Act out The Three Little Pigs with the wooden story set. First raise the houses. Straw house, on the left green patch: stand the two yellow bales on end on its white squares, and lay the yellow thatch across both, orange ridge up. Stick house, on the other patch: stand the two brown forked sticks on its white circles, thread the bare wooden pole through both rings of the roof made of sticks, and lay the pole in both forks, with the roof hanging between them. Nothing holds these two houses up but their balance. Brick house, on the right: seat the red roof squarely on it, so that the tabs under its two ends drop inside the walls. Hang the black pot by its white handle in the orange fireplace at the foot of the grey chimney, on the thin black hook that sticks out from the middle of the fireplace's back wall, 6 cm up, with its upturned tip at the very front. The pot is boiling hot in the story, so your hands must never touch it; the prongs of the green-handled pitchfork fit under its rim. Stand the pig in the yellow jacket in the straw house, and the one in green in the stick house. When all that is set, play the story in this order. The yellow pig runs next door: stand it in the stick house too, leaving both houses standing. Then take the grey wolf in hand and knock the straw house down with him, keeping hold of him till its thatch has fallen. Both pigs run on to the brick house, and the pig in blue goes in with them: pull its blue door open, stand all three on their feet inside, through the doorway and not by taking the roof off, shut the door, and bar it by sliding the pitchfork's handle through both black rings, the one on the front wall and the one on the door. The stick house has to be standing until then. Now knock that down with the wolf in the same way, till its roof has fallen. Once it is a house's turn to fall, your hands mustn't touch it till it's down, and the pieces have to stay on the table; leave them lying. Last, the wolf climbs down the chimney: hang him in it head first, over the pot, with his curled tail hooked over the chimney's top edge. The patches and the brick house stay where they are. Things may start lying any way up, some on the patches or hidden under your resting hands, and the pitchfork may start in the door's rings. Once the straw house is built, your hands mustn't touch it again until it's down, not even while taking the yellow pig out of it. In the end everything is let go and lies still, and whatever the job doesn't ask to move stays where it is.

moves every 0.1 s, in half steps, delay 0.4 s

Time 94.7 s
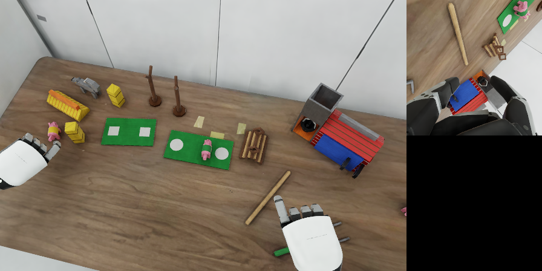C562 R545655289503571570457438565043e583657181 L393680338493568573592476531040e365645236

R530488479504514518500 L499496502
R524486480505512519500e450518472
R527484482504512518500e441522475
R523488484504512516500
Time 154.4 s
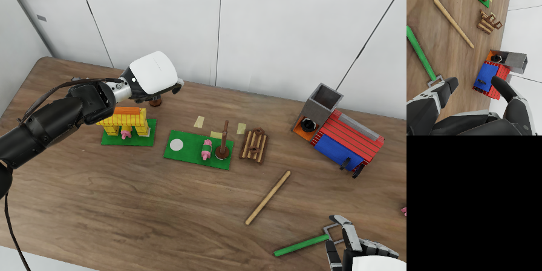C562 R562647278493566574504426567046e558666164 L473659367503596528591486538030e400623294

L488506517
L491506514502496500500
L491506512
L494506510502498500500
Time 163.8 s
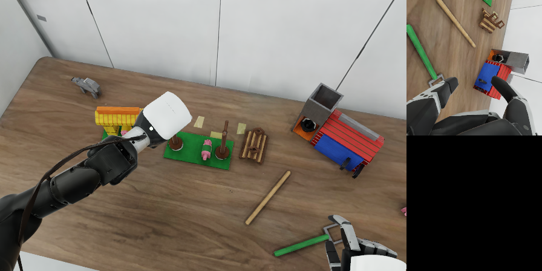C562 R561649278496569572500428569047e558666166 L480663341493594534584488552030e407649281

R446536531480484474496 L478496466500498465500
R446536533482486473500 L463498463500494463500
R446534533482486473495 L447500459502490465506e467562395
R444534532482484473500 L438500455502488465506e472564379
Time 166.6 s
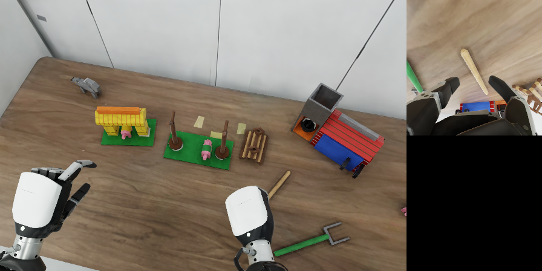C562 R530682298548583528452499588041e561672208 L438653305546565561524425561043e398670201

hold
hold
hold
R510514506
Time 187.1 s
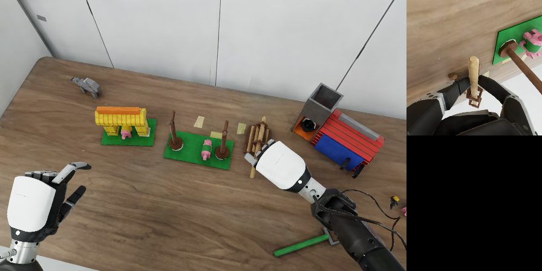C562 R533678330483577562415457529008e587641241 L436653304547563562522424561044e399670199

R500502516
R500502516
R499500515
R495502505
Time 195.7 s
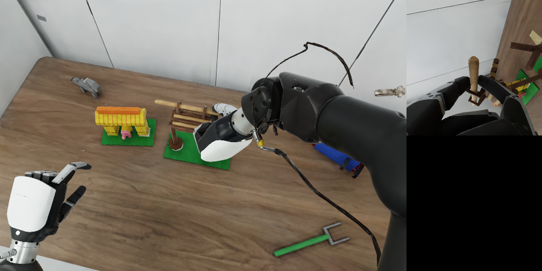C562 R506642339462525589486594468008e553563274 L436653304547563562522424561045e399670199

R506526499
R504538499
R500538500
R500536500
R496532499e510530508
R496526499e512528506
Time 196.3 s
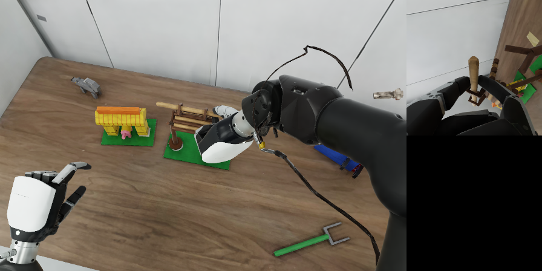C562 R508645339463525589486594468008e553565274 L436653304547563562522424561045e399670199

R496516499
R498512500
R499512504
R499514504
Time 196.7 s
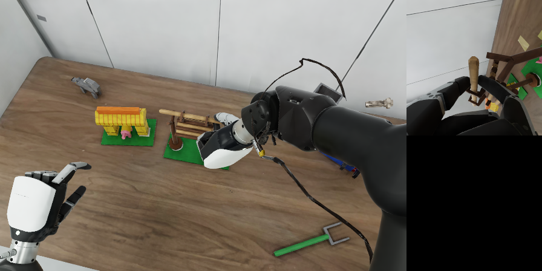C562 R507651338462526589487594467008e554569276 L436653304547563562522424561045e399670199

R499516502
R499514502
R498508500
R499502502
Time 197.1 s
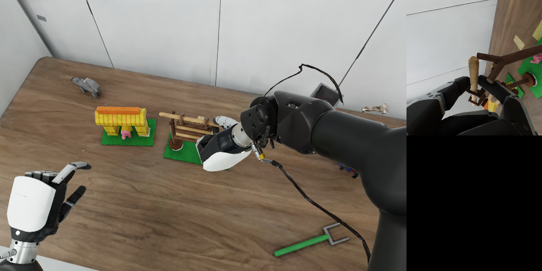C562 R508654338462526589486593467008e555571276 L436653304547563562522424561045e399670199

hold
hold
hold
hold
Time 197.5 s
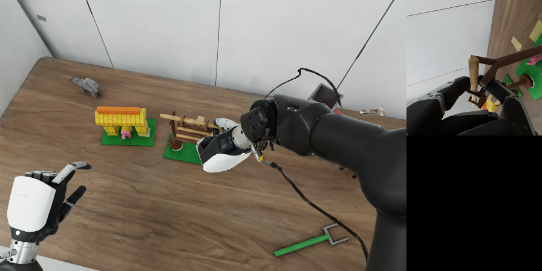C562 R508655338463526589486593467008e555572277 L436653304547563562522424561045e399670199

hold
hold
R498506500500500498496
R498510500
R498514499
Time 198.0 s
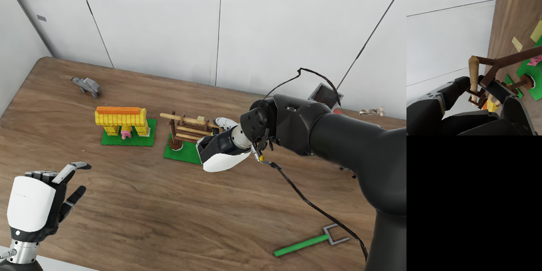C562 R508655339463525589486594468008e555573277 L436653304547563562522424561045e399670199

R500514498
R502512500
R502510500e511516502
R502508500e511516502
R500508498
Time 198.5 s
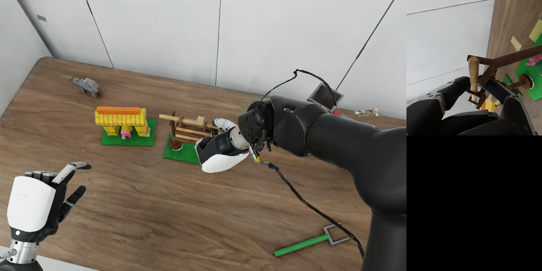C562 R507657339462526589487594467008e554574277 L436653304547563562522424561045e399670199

R503506497498500500514
R503504497498500500511
R503502497498500500507
R503502497
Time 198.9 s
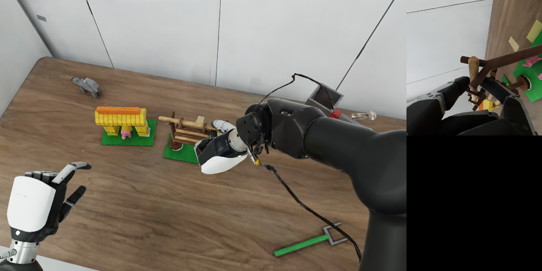C562 R506659339462525589487594468008e555576277 L436653304547563562522424561045e399670199

R503502497
hold
R505498497500500498522
R511498495500500498522
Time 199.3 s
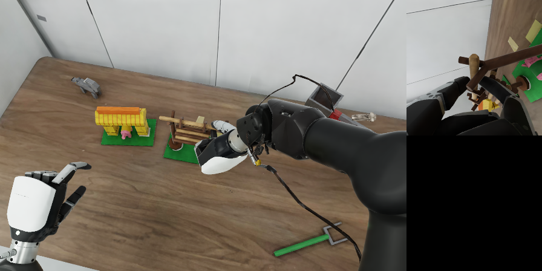C562 R507659339462525589487594468010e555576278 L436653304547563562522424561045e399670199

R510496498500500500513
R504498499500500500505
hold
hold
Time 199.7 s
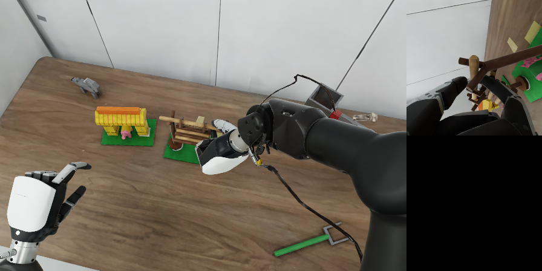C562 R508659338462526589487594467027e555576277 L436653304547563562522424561045e399670199

hold
R509494477 L502508510504502509500
R518488455 L506516519508504519500
R524484451500502502500 L511526528511508528500
R525482459501506506500 L514530534512510534500
R522484470499512515500 L515532538514512536500
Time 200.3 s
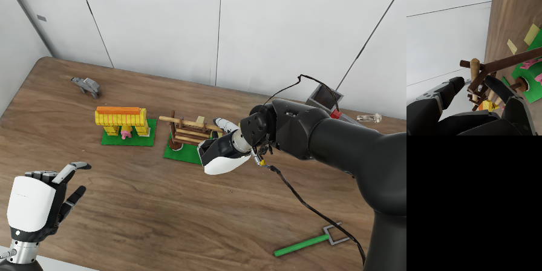C562 R508659337462526589487593467027e558575276 L436654304545564562523424561045e398670200

R519488477497520523500 L515532540514512536500
R519490483495526530500 L513532540514512536500
R518494479493526532500 L513530538514512536500
R520498479493526532500 L513528538516512535496
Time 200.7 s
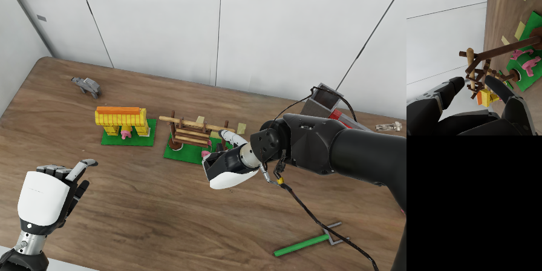C562 R512657328463525589482593466027e564572273 L437659310534567566542426553045e396670205

R520496479493528532500 L513528538516514533500
R522496479493528532500 L513530538514514534500
R522496479491526533500 L511528539514514536500
R524498478491526533500 L513526538516516533495e469480561
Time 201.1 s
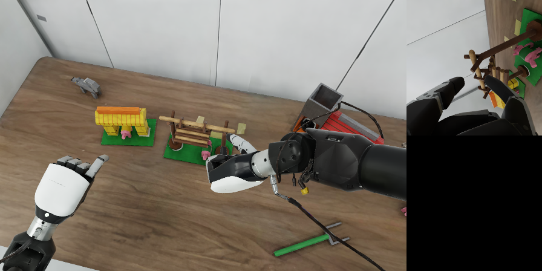C562 R514655325474522594459586469027e574573268 L439665317522567571563435542045e392670214

R526498480491528533500e559544462 L511526539516516533495e469478563
R528498477491528533505e560548457 L509526539516516535495
R528500477491528533505 L509524539518516535500
R529502477489528533506 L508520541518516533500
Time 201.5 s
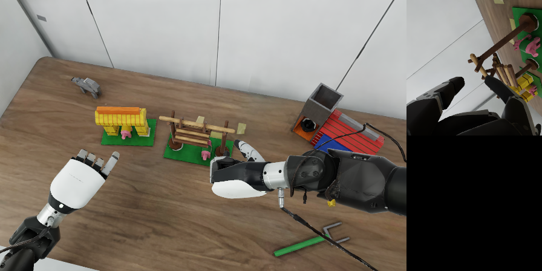C562 R517653321485522596437573473028e583578263 L441671324514563576580447529044e389668223

R528500477489528533505 L508520541515516531500
R529500477489528533505e546552450 L506518542518516533500
R529500477489526531505e547558446 L506516542518518533500
R531504476489528533506 L505512538515516527500
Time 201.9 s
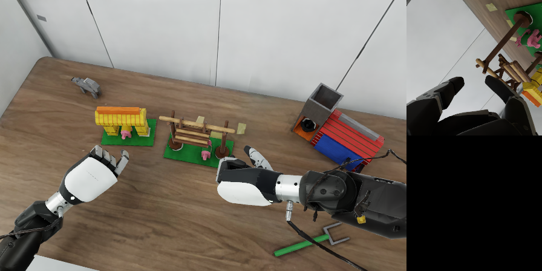C562 R520652317497526597419556482029e593586255 L442676330508557582593466515039e385665233

R533506476489528531505 L502506534514512524500
R532506472487528534506 L503500522509506512500
R532504472489526533505e531556439 L502498510503502505500
R533504474489526533506e530562435
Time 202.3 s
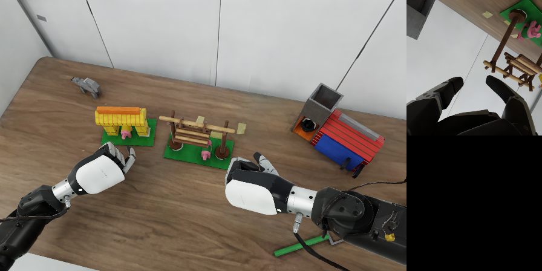C562 R525650313507532594406534496032e601594246 L443680338506549587599487500039e384662243

R535510473487528534505
R536512471487528532506
R532508470487526534505
R532506470489524533506e516554435
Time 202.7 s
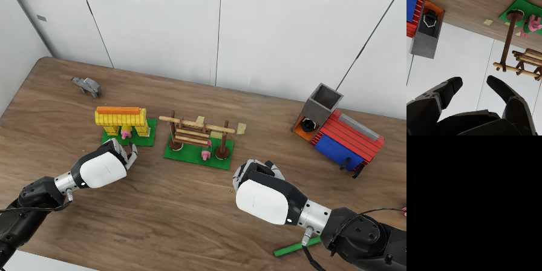C562 R529648309513539591401515508034e605601238 L444680340506547588600491498039e384661246

R532508472489524533505e512560429
R536512469488526536506
R535514467488526536505
R532512468488524536506
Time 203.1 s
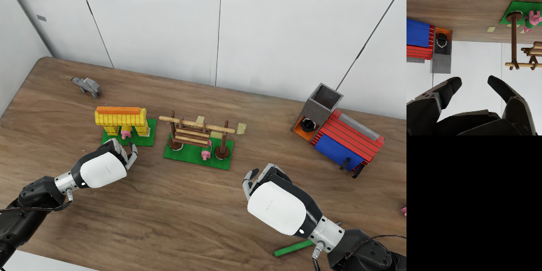C562 R534647305517548586403494523037e609609228 L444680340506547588600491498039e384660246

R532512468488524536505
R532512468490524535506
R529512467492524537505e480572414
R529514465493522539506e472572414
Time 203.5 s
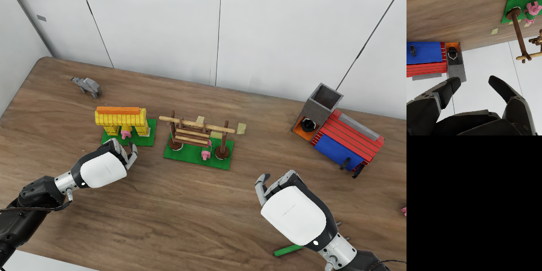C562 R540646300518558580413472540040e609620214 L444680340506546588600491498039e384660246

R529516465491522539505
R526514463492522537500
R525510465495522538500e457562422
R525508465495522540500 L502500500
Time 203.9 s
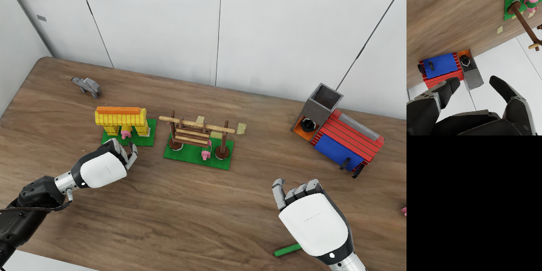C562 R545646296515563576426457551042e607630202 L444680340506546588600491498039e384660246

R527510465496522538500
R527508465498522537500e444552427
R527508465499522539500
R525510465499520539500
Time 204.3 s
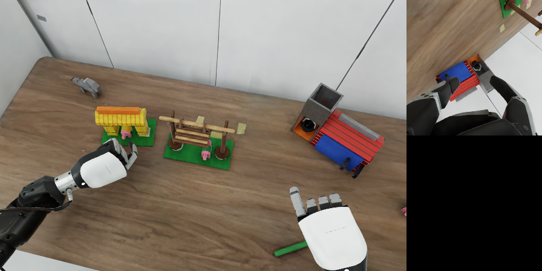C562 R550646291509569572446443562043e600640188 L444680340506546588600491498039e384660246

R523508468500520537500
R517506477499514523500e440538454
R514506480501512520500e440536461
R512506481501512520500
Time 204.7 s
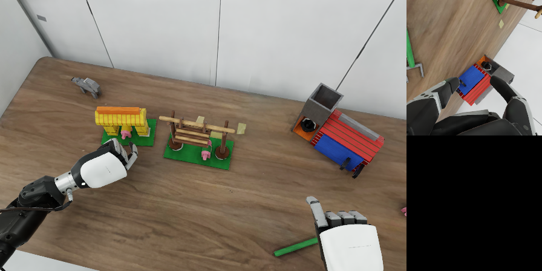C562 R555646285501570571470432567043e591649177 L444680340506546588600491498039e384660247

R514506482501512520500
R509504486502508518500e447526473
R509502486502508516500e439530475
R509504486502510518500
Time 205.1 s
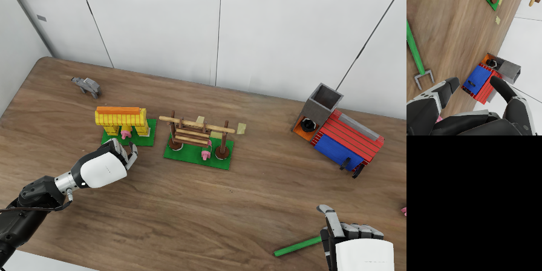C562 R559646282497569572486428568043e581655170 L444680340506546588600491498039e384660247

R513506485500510518500
R507506488499506513500
R504502493499504506500e459518493
Re462518496
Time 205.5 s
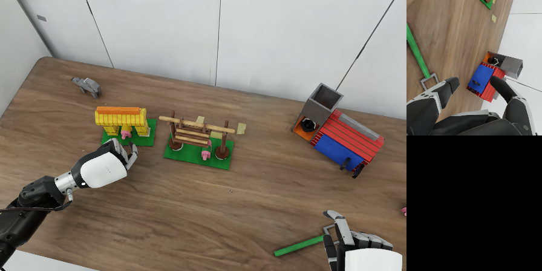C562 R561646279495567574497425567043e573658166 L444680340506546588600491498039e384660247

hold
R500504500
R498504500
hold
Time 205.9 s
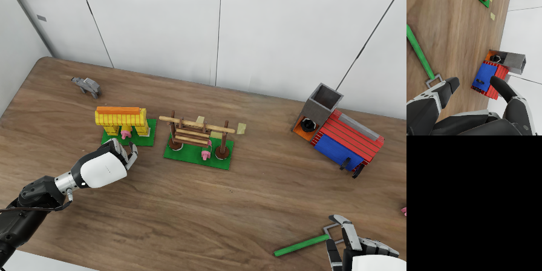C562 R562646278493566575503425566043e568660164 L444680340506546588600491498039e384660247

hold
hold
hold
hold
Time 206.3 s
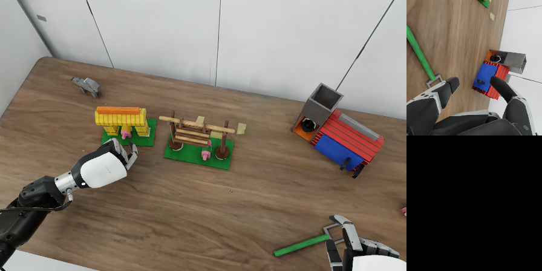C562 R562646278493566575504426567043e566662164 L444680340506546588600491498039e384660247

hold
L499504515502502500494
L500508527500502500494
L500506527
L503502524
L505504519
L502504518
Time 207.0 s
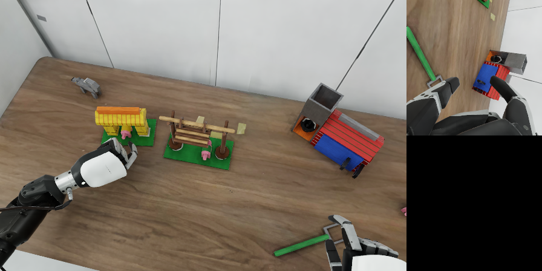C562 R562646278493566574504426567043e566662164 L443681343505546588600492498033e385660249

L504502516
L504502516
L503500514501502498484
L502498510501500498484
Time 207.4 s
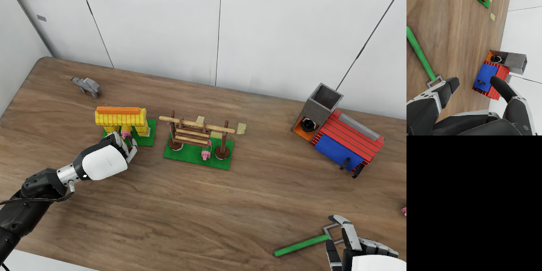C562 R562646278493566574504426567043e566662164 L443682346506547588600492498033e387660252

L503498505501500498494
L503498503
L501498504500500500486
L501498504500500500486
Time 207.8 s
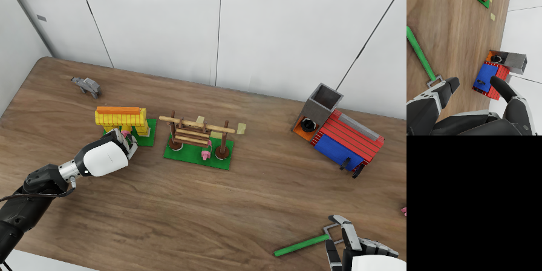C562 R562646278493566574504426567043e566662164 L443682348506546588600492497015e388660254

hold
hold
hold
hold
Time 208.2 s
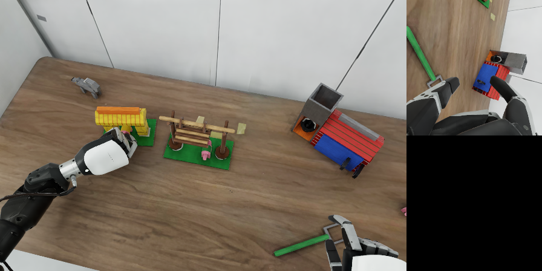C562 R562646278493566574504426567043e566662164 L443682349506546589600491498007e388660255

L500494484
L501488467
L498490449
L492500440
L492502438
L492504438
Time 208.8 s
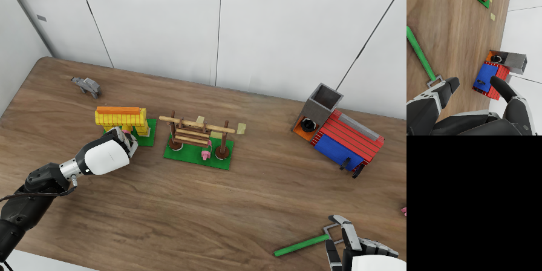C562 R562646278493566574504426567043e566662164 L445680347507545589600491497007e387660252

L508498445501508504497
L522492452506516507497
L544484461509520502497
L560482466507524496497
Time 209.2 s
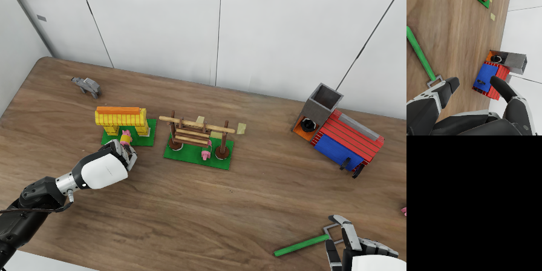C562 R562646278493566574504426567043e566662164 L445680336507545589600491496007e383660245

L571482469507524494497
L547484483505514495497
L550488484501514494497
L561492480498518492497
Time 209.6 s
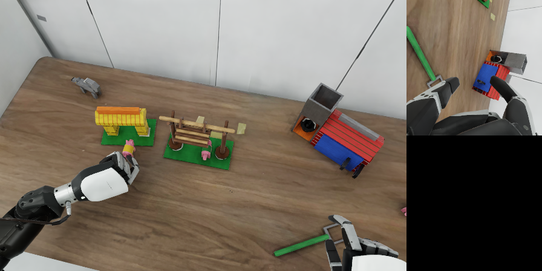C562 R562646278493566574504426567043e566662164 L451678329516542589599494485007e382660243

L577492476496522493497
L556496483497516495497
L553500488495512495497
L555508489491512498497
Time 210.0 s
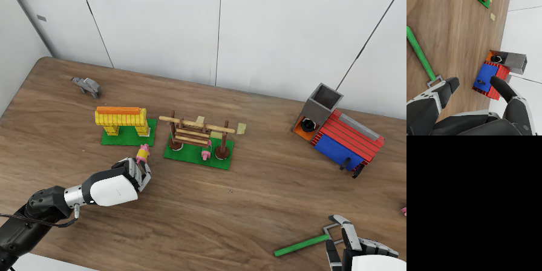C562 R562646278493566574504426567043e566662164 L461676326527540588596491474007e385661245

L561508488491512498497
L551504490493510497497
L537502493495508497497e511496522
L529504500498504500497e507494523
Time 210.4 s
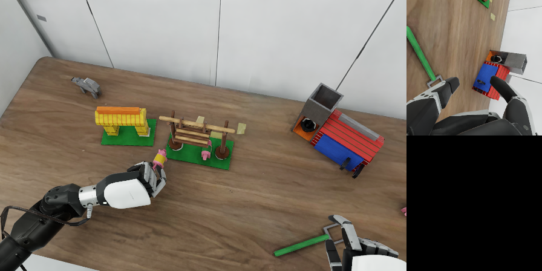C562 R562646278493566574504426567043e566662164 L473677322537543582593487465007e390663250

L524506505501502506497
L520504506
L516504507501500504497
L517506504501500504497
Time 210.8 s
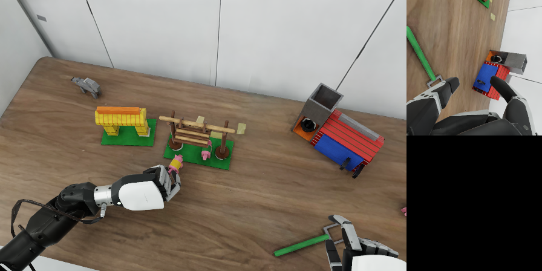C562 R562646278493566574504426567043e566662164 L480678321541545579591485461007e393663253

L515506505501502504497
L515506503501502504497
L513504503
L508502500
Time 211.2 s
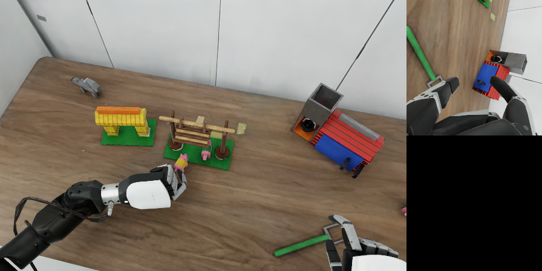C562 R562646278493566574504426567043e566662164 L483679322540545580591489461007e395663255

Le496494507
Le495494505
hold
L499498502
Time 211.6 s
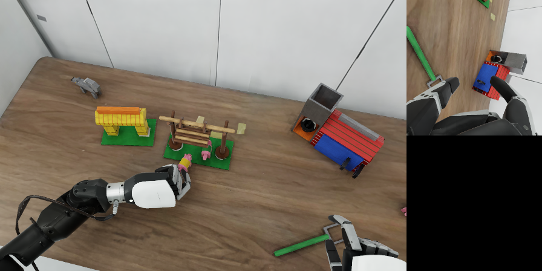C562 R562646278493566574504426567044e566662164 L485679322540545580591491460007e396663257

L499498502
hold
hold
hold
